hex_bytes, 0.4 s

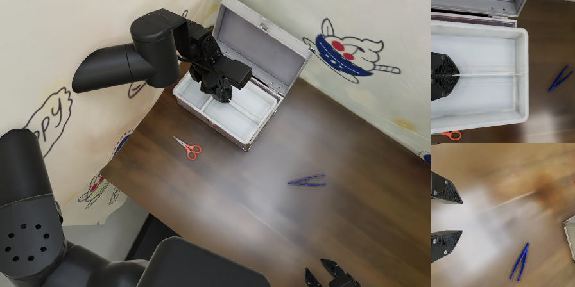R 258 972 -117, -25 85 47, 86 -2 50, 39. L 25 925 313, 31 93 -22, -59 0 -80, 2. Camera 1085, 0 98 20, 100 0 0

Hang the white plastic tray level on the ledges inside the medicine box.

800800800800800800A1279C7318AB7FF8007F7FFF
